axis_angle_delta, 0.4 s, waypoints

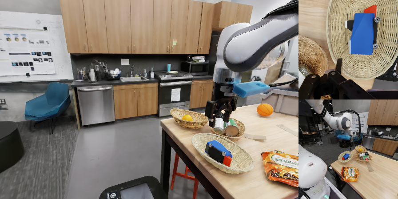R 398 19 149, -1 0 -100, -3 100 0, 82. Camera 78 488 415, 84 -43 -32, -46 -89 0

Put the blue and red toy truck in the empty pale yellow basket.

done
